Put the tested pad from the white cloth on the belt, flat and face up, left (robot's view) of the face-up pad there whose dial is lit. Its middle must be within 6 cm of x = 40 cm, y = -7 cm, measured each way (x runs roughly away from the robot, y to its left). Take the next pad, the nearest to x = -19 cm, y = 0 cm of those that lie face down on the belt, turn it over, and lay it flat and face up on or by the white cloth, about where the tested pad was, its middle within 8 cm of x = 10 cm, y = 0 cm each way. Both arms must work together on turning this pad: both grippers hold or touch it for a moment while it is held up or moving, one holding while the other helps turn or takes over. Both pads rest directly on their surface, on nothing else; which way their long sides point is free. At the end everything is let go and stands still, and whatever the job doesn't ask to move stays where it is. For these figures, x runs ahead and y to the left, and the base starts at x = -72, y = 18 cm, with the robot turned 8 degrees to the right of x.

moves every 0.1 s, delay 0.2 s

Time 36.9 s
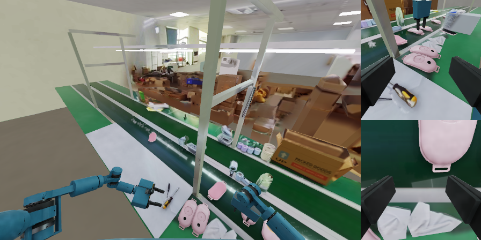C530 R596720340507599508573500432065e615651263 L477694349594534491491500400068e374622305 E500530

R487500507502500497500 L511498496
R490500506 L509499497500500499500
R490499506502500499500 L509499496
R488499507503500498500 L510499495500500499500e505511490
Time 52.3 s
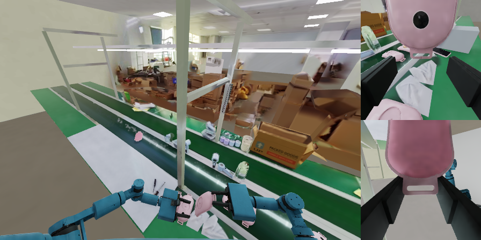C530 R540651328401505513487505401038e607657245 L517691333597523488487505401062e399641292 E500530

L507502499
L505501499
L505500499500500499493
L505500500500500499493
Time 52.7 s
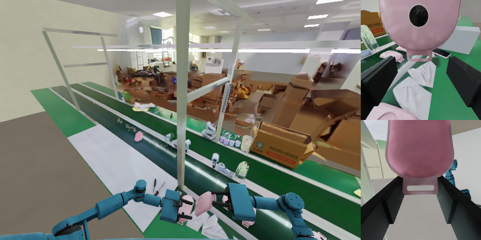C530 R540651328401505513487505401038e607657245 L520692332597523488486504401062e402641292 E500530

L505500500
L504501499
L504501499
L503500500
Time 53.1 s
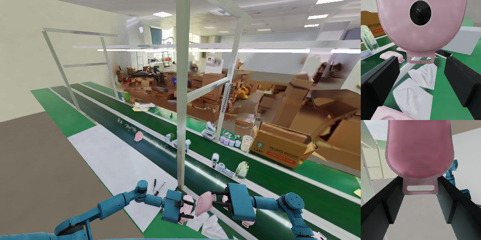C530 R540651328401505513487505401038e607657245 L522693332597522488487505401056e404641292 E500530

L502500500
L502500500
L503500500
L503500500
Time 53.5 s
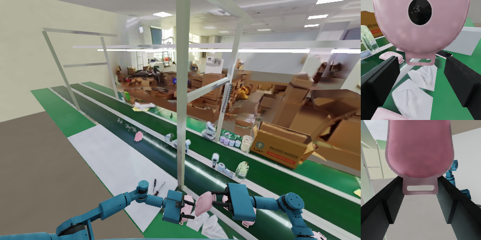C530 R540651328401505513487505401038e607657245 L523693332597522488487505401056e405641292 E500530

L502500500
L502500500
L502500499
L503500499
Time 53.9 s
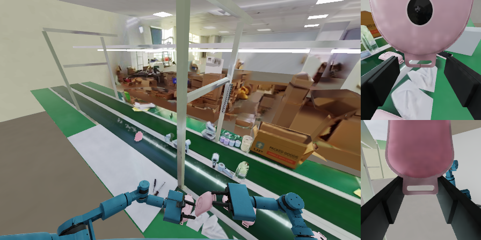C530 R540651328401505513487505401038e607657245 L524693332597522488487505401056e406640292 E500530

L503501500
L502500500
L502500500
L503500500
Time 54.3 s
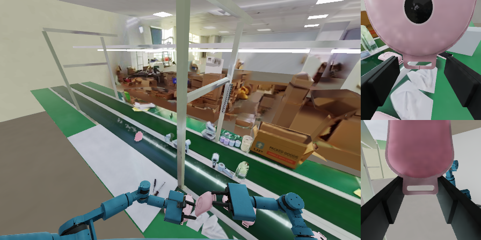C530 R540651328401505513487505401038e607657245 L525694332597522488487505401056e407640292 E500530

Le500497504
Le498497504
L499500500500500500460
L499500500500500500460
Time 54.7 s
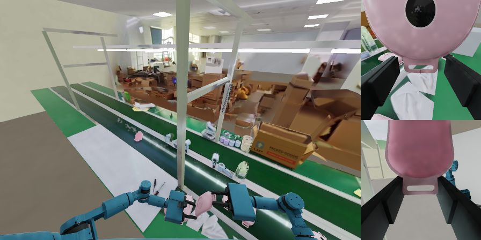C530 R540651328401505513487505401038e607657245 L526693332597522488487505401056e408640293 E500530

L500500500500500500460
L500500500500500500463
L500500500500500500463
L500500500500500500463
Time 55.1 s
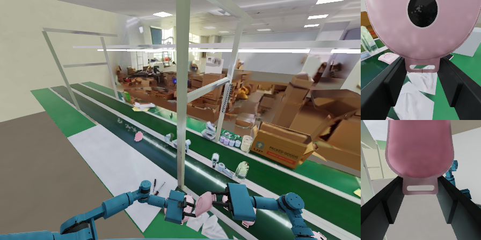C530 R540651328401505513487504401038e607657245 L526693332597522488487505401038e408640293 E500530

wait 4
R500500500500500501515
R500500500499500501515
R500499500499500500512
hold
hold
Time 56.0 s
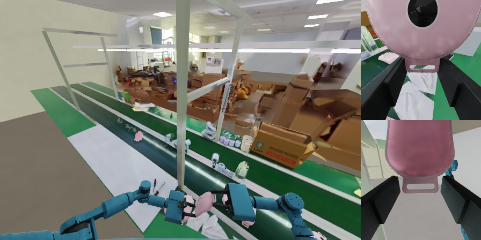C530 R540651328401505513487505401053e607657245 L526693332597522488487505401038e408640293 E500530

hold
R510493499
R519487498
R525482497500500500506
R528478497500500500506
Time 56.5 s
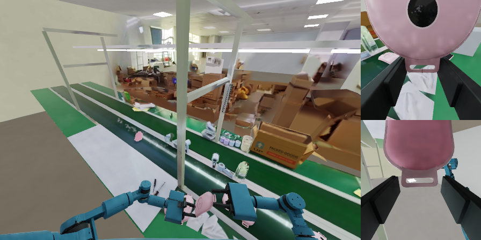C530 R542649328401504513488504401053e608657245 L526693332597522488487505401038e408640293 E500530

R525480498501500499509
R521482498501500499507
R512490499
R504498500
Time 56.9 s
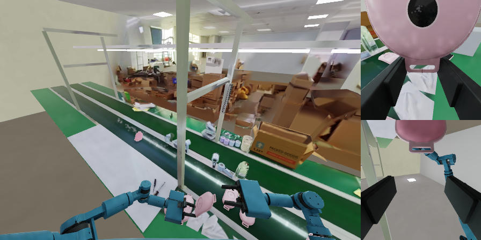C530 R552640326401504512488504401064e615656246 L526693332597522488487505401038e408640293 E500530

hold
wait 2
L499503498500499504490
L497508495500499509490
L495511492501499512490
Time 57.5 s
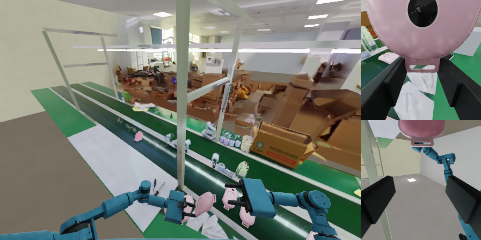C530 R555639326401504513488505401065e617655246 L526694332597523489487504401038e407639293 E500530

L495512491501499513490
L496510492501499511490e487498502
L496510493500499511490e491497503
L497510492500498512490
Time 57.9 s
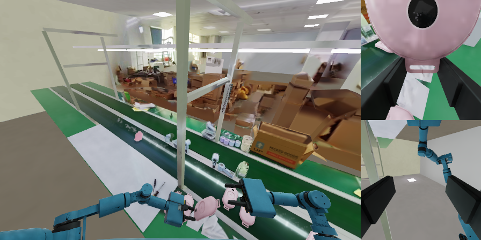C530 R555639326401504513488505401065e617655246 L524699329591540491489502401038e399638296 E500530

L496509493501499511490
L497509492501499510490
L497511492501499512490
L498509493501499511490e510511485
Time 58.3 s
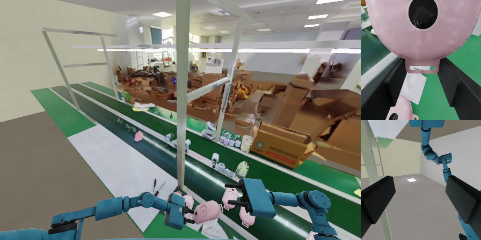C530 R555639326401504513488505401065e617655246 L522703328584554494493501400038e397638295 E500530

L499508494500498510490e513511485
L498510493500498512490
L499508493500499510490
L498508494500498510490e518509485
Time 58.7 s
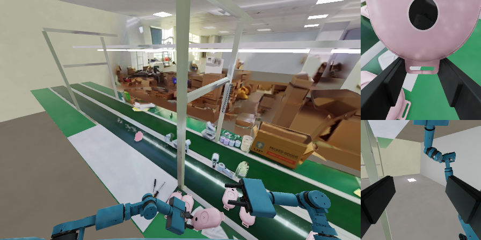C530 R555639326401504513488505401065e617655246 L520709324573569496494499400038e401642290 E500530

L497510493500498513490e524512480
L500508492500498510490
L500508493500498510490
L497511492500498512490e527505486
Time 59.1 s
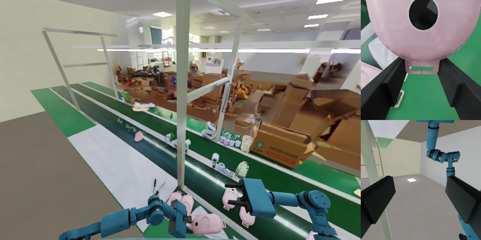C530 R555639326401504513488505401065e617655246 L519713321559580497496499400039e409645285 E500530

L499508494500499510490e528507481
L500508492499498510490
L498509493500498512490
L498508494500499511490e528501486
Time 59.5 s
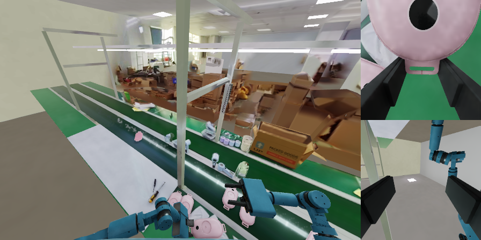C530 R555639326401504513488505401065e617655246 L517717318544590498500498400039e420647279 E500530

L499508494500499510490e531501482
L500510491500497511490
L499509493500498510490
L500510496500499506490
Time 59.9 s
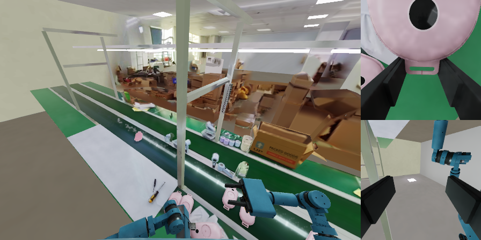C530 R555639326401504513488505401065e617655246 L516721316530595499502499400039e429647276 E500530

L500512498500499503490e514500488
L499513498e513501487
L501514496499500502490
L499510499
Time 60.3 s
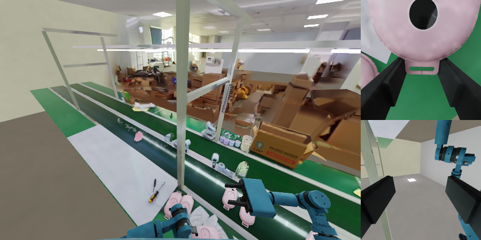C530 R555639326401504513488505401065e617655246 L515726314521598500504499400039e436645274 E500530

L501507500
L500509500
L500510500e505500494
L500509500e505500494
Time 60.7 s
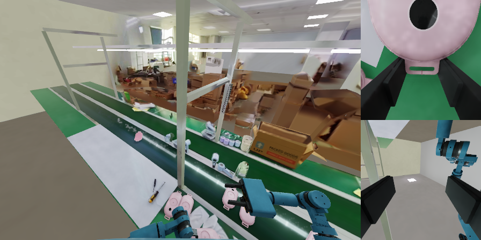C530 R555639326401504513488505401065e617655246 L515731313519598499504498400039e438645272 E500530

L501504499
hold
L500500500500500500514
L500500500500500500514
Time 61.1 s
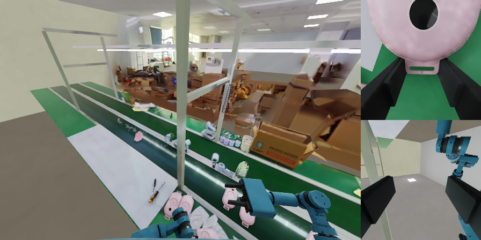C530 R555639326401504513488505401065e617655246 L516734314520598500504499400039e440645271 E500530

L500500500500500500512
hold
hold
hold
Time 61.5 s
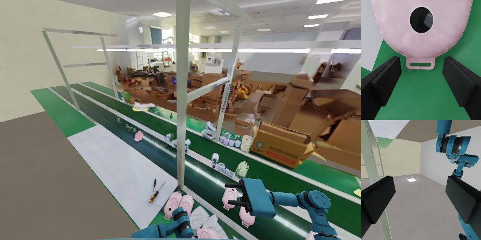C530 R555639326401504513488505401065e617655246 L516734314520598500504499400052e440645271 E500530

L499491500
L497483500
L497480500
L497480500
L498470500500500500509
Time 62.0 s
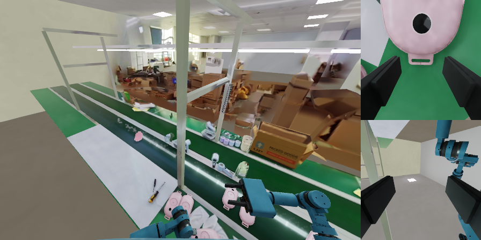C530 R555639326401504513488505401065e617655246 L515729314519598499504499400052e439645271 E500530

L497461500501500500509
L499467500501500499507
L499475500
L499487500
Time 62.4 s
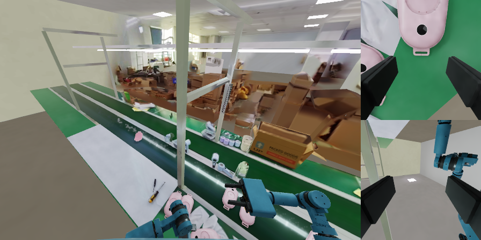C530 R555639326401504513488505401065e617655246 L513716314519598500504499400062e437646271 E500530

L500496500
hold
hold
hold
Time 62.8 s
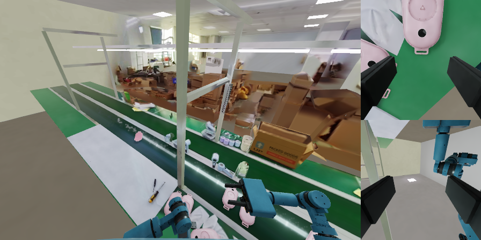C530 R555639326401504513488505401065e617655246 L513711314520598500504500400064e437646270 E500530

hold
hold
hold
hold
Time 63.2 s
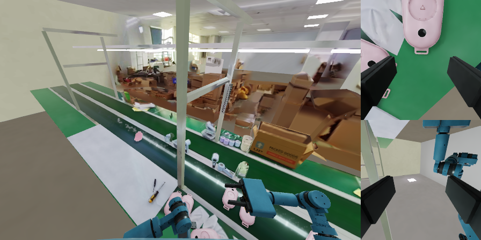C530 R555639326401504513488505401065e617655246 L513711314520598500504500400064e437646270 E500530

hold
hold
hold
hold
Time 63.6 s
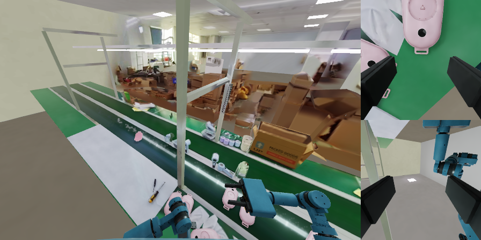C530 R555639326401504513488505401065e617655246 L513712314520598500504500400064e437646270 E500530

hold
hold
hold
hold
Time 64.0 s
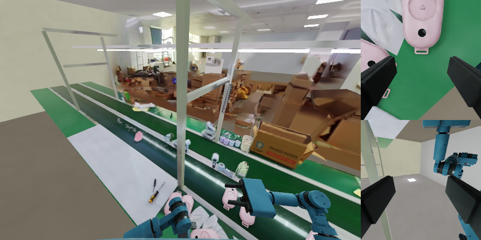C530 R555639326401504513488505401065e617655246 L513712314520598500504500400064e437646270 E500530

done
